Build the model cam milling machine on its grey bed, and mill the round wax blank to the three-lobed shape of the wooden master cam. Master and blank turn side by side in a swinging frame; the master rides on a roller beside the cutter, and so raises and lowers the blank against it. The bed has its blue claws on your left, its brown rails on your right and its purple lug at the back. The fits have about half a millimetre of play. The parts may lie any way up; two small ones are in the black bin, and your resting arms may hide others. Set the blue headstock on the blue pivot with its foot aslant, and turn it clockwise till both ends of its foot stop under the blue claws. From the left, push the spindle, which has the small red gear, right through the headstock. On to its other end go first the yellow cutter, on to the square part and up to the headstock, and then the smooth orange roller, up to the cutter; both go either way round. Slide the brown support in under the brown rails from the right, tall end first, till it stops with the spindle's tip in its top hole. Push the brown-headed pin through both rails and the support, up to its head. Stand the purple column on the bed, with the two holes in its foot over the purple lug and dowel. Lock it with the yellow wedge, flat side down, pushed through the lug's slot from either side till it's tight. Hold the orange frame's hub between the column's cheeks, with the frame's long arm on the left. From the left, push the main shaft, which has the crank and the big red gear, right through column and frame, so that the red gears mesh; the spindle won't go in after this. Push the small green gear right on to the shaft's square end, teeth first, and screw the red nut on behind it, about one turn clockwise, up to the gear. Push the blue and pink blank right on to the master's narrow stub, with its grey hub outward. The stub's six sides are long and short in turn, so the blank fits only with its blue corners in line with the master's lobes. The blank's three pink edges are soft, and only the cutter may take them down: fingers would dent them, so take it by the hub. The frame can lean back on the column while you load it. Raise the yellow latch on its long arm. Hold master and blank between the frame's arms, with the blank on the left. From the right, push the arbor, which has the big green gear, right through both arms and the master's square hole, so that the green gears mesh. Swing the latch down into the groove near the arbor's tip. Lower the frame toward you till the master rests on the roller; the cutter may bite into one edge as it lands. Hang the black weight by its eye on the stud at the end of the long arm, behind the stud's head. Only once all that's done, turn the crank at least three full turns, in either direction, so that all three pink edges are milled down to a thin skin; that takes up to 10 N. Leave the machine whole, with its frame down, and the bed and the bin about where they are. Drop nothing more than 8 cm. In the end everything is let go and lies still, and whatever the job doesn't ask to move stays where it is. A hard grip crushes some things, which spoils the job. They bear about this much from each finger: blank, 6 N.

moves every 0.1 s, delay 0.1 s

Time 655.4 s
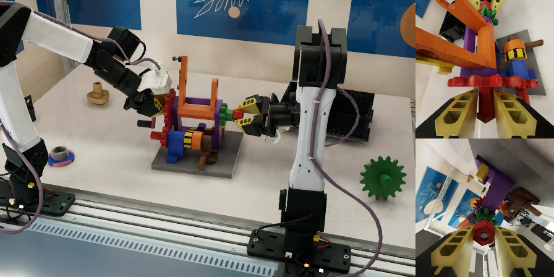C531 R514661542408522532483550415029 L472661549573566515483539410022

R499499499468500507490
R499499499467500508490
R499499499468500508490
R500499499468501507490
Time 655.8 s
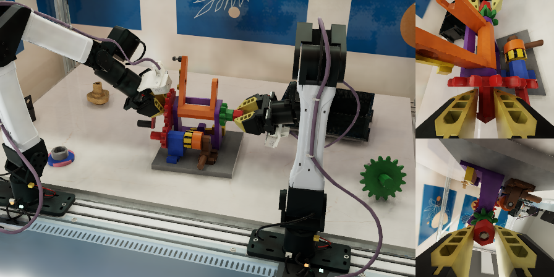C531 R514661542406524525481525405029 L472661549573566515484539409022

R500499499468501507490
R500499499467501507490
R500498499467501507490
R500498499467500507490
